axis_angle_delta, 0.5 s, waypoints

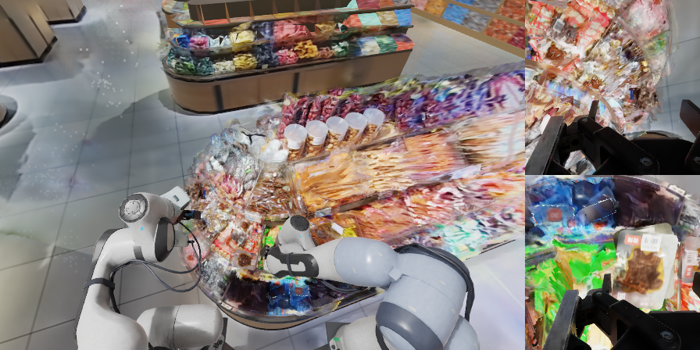R 300 12 169, 0 21 -98, -3 98 21, 87. L 344 367 443, 45 -1 -89, -3 100 -3, 88. Camera -94 57 1214, 65 2 -76, 4 -100 0

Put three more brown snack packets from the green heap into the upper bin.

right position: -0.4 0.7 -1.4; rotation: 0.92 -0.06 -0.39 0.8; gripper: 8.8
left position: 0.0 0.0 0.0
